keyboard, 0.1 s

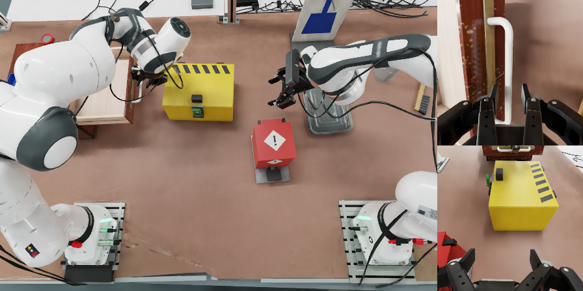R 149 867 496, -70 71 7, 9 0 100, 88. L -337 877 556, -58 82 1, 82 58 4, 34. Camera 1038, -4 95 32, 100 5 0

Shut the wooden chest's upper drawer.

R> x1 L> a1 f2
